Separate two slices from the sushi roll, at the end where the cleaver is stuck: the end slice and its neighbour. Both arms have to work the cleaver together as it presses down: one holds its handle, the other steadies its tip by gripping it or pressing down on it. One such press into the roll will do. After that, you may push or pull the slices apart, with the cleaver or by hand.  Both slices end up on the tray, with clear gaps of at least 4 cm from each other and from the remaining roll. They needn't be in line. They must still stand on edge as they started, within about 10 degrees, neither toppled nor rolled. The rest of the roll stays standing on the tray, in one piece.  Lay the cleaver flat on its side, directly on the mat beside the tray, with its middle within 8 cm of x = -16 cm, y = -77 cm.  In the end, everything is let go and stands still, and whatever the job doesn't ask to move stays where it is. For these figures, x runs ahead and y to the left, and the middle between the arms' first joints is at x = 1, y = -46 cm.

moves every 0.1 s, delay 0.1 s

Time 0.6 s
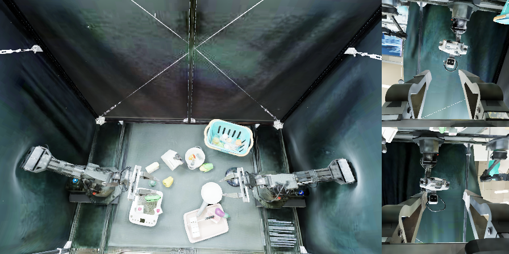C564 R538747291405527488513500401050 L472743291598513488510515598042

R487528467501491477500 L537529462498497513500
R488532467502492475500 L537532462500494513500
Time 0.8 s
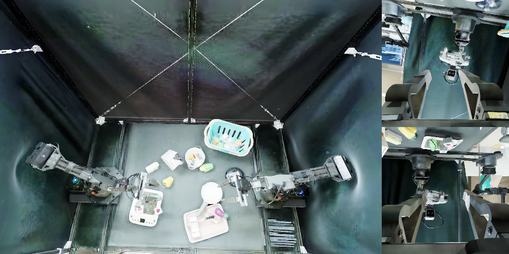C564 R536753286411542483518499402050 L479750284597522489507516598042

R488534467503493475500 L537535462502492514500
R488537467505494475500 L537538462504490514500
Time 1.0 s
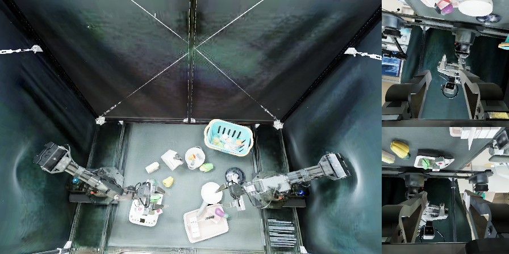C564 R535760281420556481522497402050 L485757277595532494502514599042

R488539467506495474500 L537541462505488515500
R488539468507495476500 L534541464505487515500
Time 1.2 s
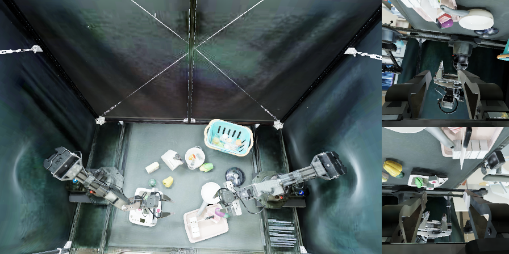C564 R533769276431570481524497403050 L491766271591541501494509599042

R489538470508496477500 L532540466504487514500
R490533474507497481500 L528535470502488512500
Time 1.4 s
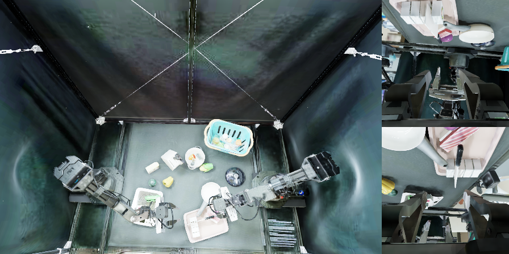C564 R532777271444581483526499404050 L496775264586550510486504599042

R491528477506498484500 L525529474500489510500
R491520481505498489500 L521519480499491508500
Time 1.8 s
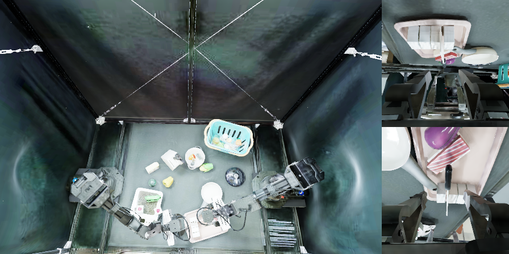C564 R530789265461591489528501404050 L502787257576561520475499597042

R494500490501499498500 L510499491498497501500
R495495493 L507493494
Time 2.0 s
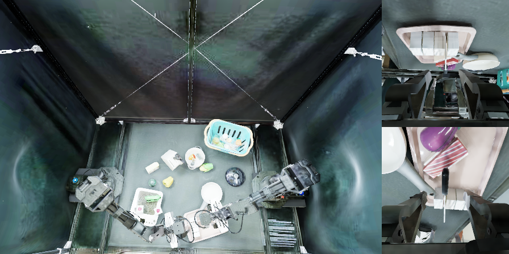C564 R530791264463593491529502404050 L503790256574563522472499596042

R496492495 L506489495
R496491496 L505487497499500497500
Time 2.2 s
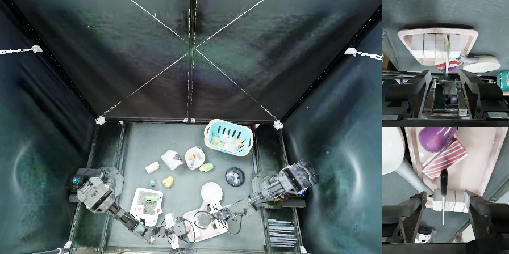C564 R530791264464593491529502404050 L504790255574564522472499596042

R496490496 L505487497499501497500
R496490496 L504487498499501497500
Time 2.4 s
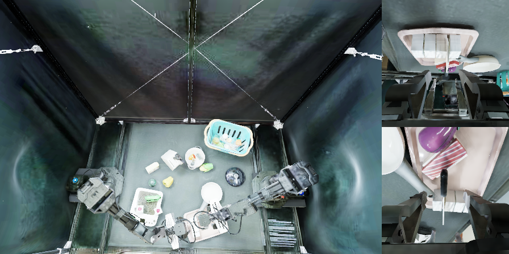C564 R530791264464593491529502404050 L504790255574564523472499596042

R496490496 L504487498499501497500
R497492497 L504488498499500497500
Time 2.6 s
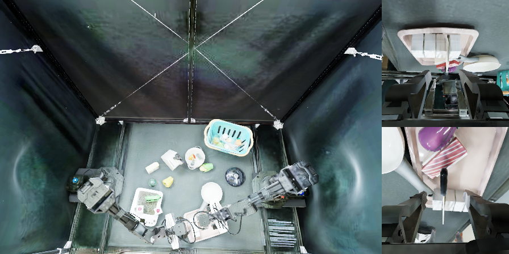C564 R529791263464593491529502404050 L504790255574563523472498596042

R498493498 L504488498498500498500
R498494499 L502490498
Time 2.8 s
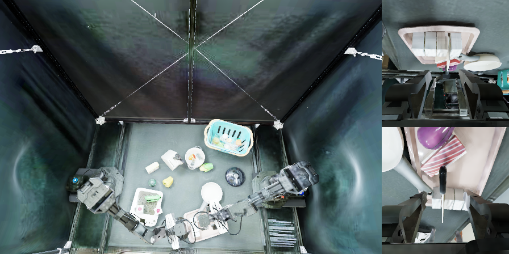C564 R529790263463593490529502404050 L504789255575563522472499596042

R499496499 L501493499
R499498499 L500498501
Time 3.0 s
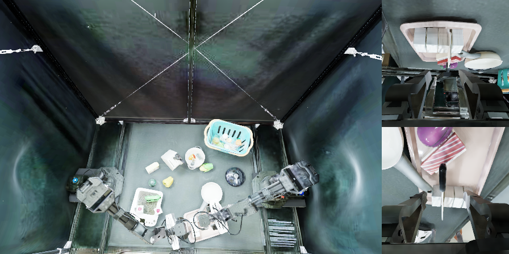C564 R529789263463592490529502404050 L505787255575562522472500596042

hold
hold
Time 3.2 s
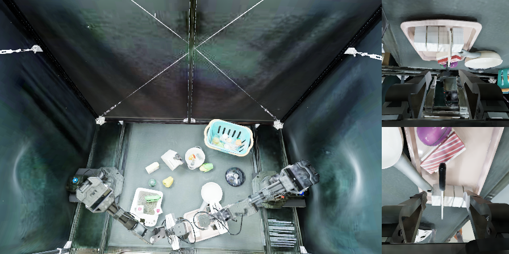C564 R529789263462592490529502404050 L505787255575562522472500596042

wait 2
R501507499 L501508502
R501513498 L503514503
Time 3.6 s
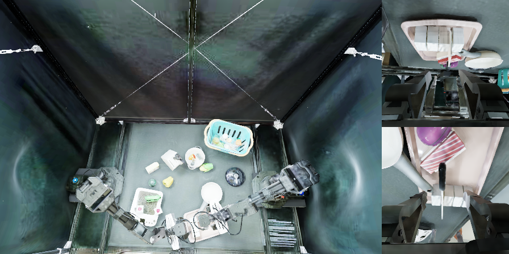C564 R528789263462592490529501404050 L505787254575562521473501596042

R502513498 L502515503
R504518500 L501519506
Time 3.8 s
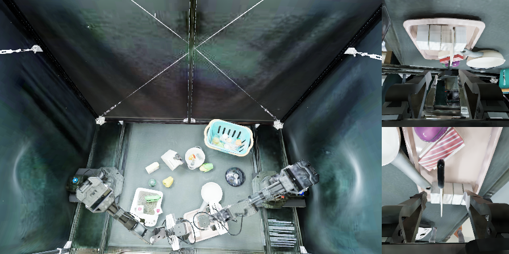C564 R528789262460591489529501404050 L506787253576561520473502596042

R505519501 L500521507
R505519502 L500523508
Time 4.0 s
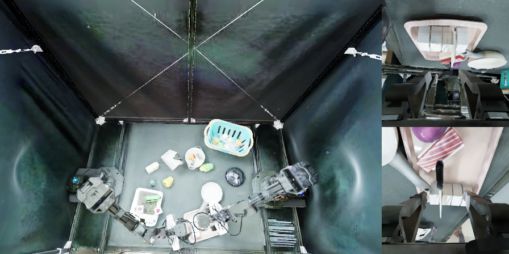C564 R527791262460591489529501404050 L506789253577561520473503596042

R506518502 L499522508502499502500
R506515502 L499519508
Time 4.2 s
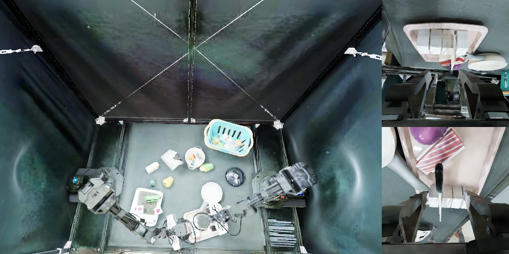C564 R527793261460591489529501404050 L506790253577561520473503596042

R505515502501500498487 L499519508502499502487
R505516502501500498487 L499519507502499502487
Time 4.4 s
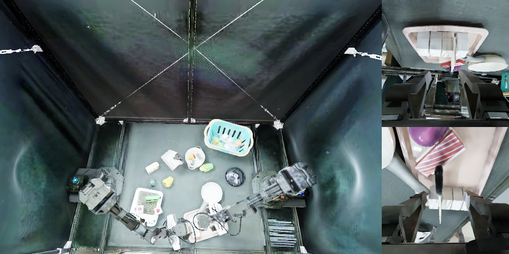C564 R527793261460591489529501404045 L506791254577561519474503596037

R506517502501500497492 L498520508502499502493
R506514503502500497500 L498518508502499502500
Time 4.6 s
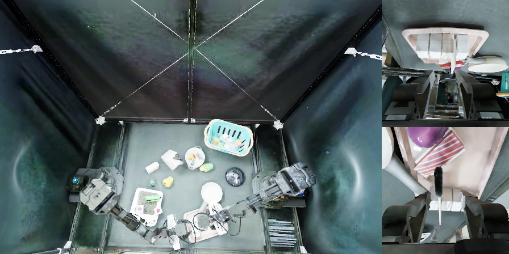C564 R527795261460591489529501404038 L506793254577561519474503596030

R506512503502500497500 L498515508502499502500
R506510503 L498513508502498502500
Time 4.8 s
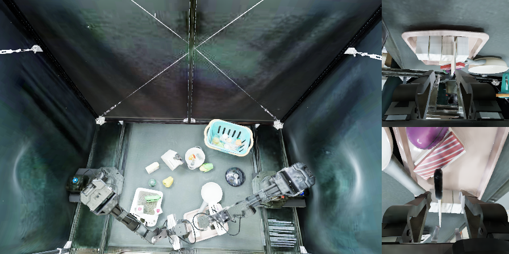C564 R527795261460591489529501404037 L506793254577561519474502597030

R506510503 L498512508502498502500
R506509502 L498513508502499503500
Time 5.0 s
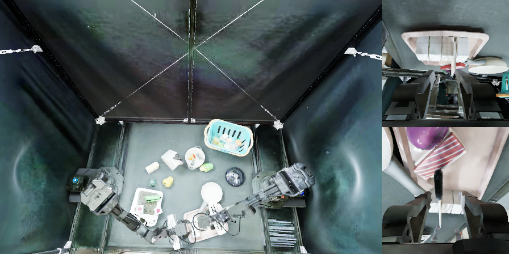C564 R527795261460591489529501404037 L506793254577561519474502597030

R506509502 L498512507502499502500
R505507502 L498511506
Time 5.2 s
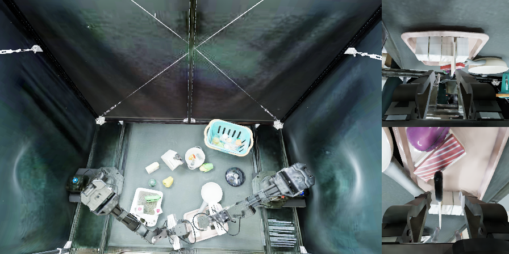C564 R528797262461592490529502404037 L506794254577561520474502597030

R503504501 L497511506
R501502501 L497510506500498502500
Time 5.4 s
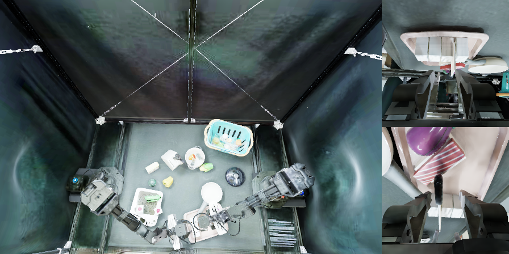C564 R529797262462592490529502404037 L507794254577560520474501597030

L498508505
L498509505500498502500
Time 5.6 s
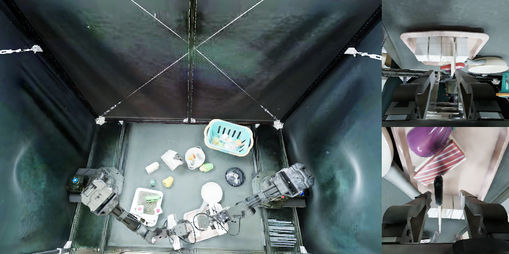C564 R529797262462592490529502404037 L507794254577560520474502597030

L498509505500498502500
L497510506501498503500
L497510506501499503500
L497510505500499503500
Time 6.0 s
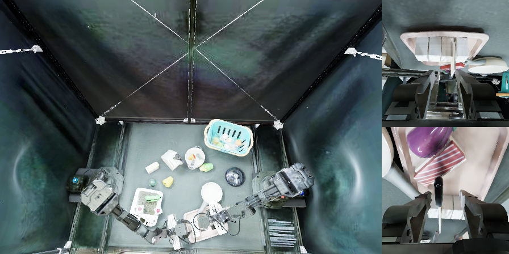C564 R529798262462592490529502404037 L507794254577560520474501597030

L497509506500498502500
L498509506
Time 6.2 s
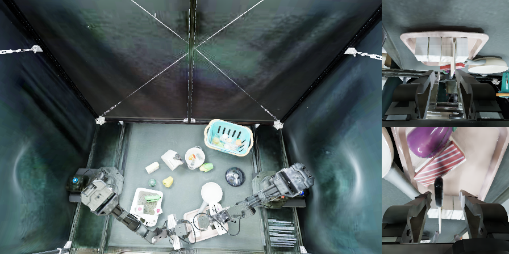C564 R529798262463592490529502404037 L507794254577560520474502597030

L497509506
L498508505
L498503505501499502511
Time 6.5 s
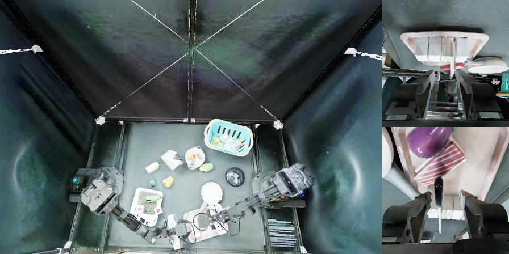C564 R529798262463592490529502404037 L507794254577560520474502597030

L498497505501499502511
L497502507500498503508
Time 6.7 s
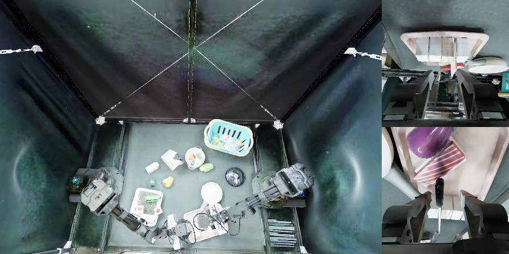C564 R529798262463592490529502404037 L506794254576561520474501596039

L498504506
L498505503
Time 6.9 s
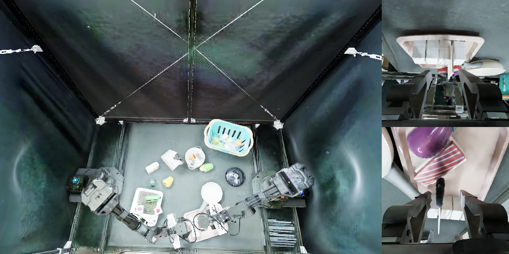C564 R529798262463592490529502404037 L506795256575562522472500596041

L498503501
L499504499
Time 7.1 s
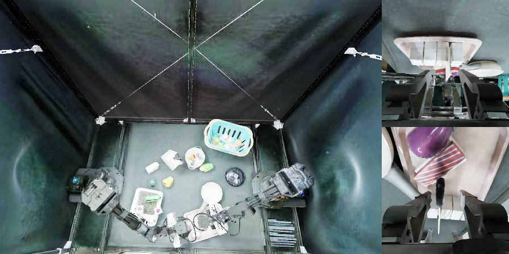C564 R529798262463592490529502404037 L505796256575563522472500596041

L501505498
L501506497
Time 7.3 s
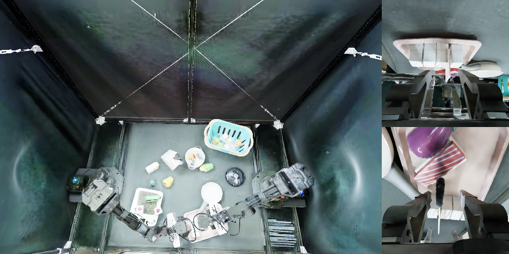C564 R529798262463592490529502404037 L505797256575563522472500596041

L501504497500501499488
L501500497500501499488
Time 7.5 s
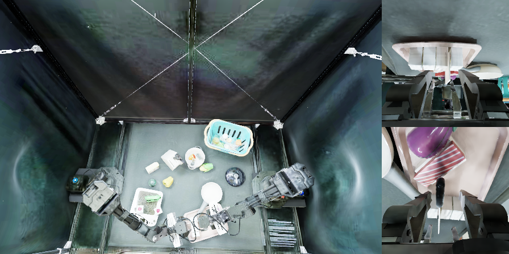C564 R529798262463592490529502404037 L505798256575562522472500596037

L500499497500501499493
L500499498
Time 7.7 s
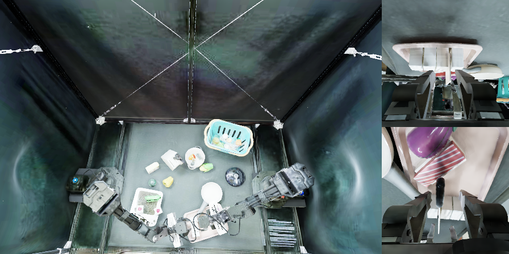C564 R529798262463592490529502404037 L506798256575562522472500596030

L499499498
L500498497
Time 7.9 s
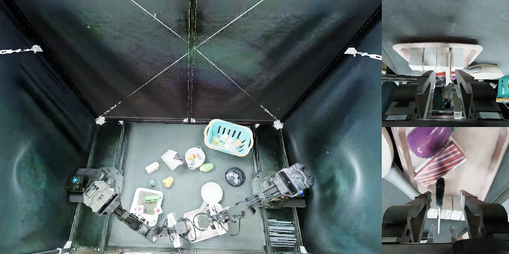C564 R529798262463592490529502404037 L506798256575562522472501596030

L499499498
L499499497
L499499497
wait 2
R500500501500500500462 L500499499500500500469
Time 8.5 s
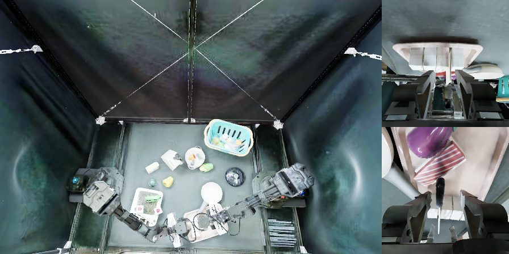C564 R529798262463592490529502404037 L506798256575562522472501596030

R500500501500500500462 L500499499500500500469
R500500500500500500477 L500499500500500500483
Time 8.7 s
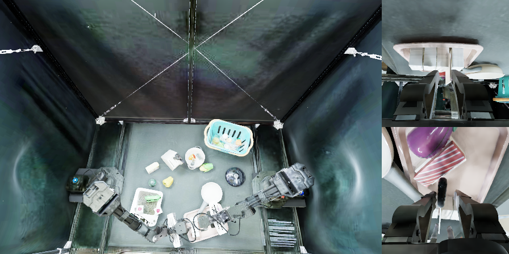C564 R529798262462592491529502404011 L506798256575562521472501596001

R500499499500500501489
R500500499500500500490
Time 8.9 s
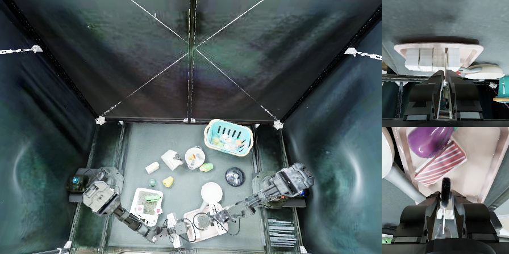C564 R529798262462592491529502404011 L506798256575562521472501596001

R501500499500500500490
R501493499 L500492499
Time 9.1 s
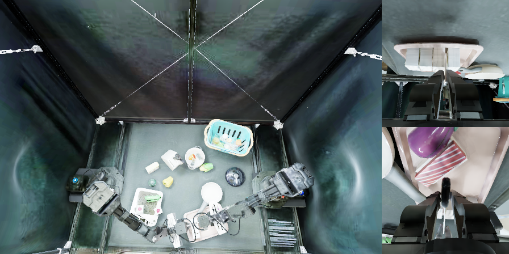C564 R529798262462592491528502404011 L506798256575562521472501596001

R501486499 L500485497
R500485499 L500485497
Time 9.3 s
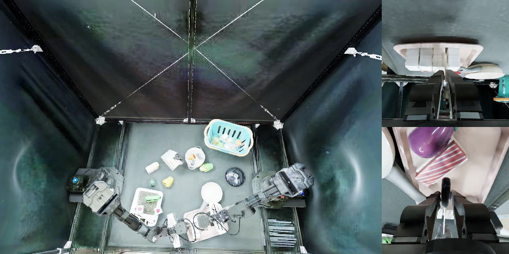C564 R529797263462592491528502404011 L506797256575562522473499596001

R501489498 L501487497
R500499498 L501498497
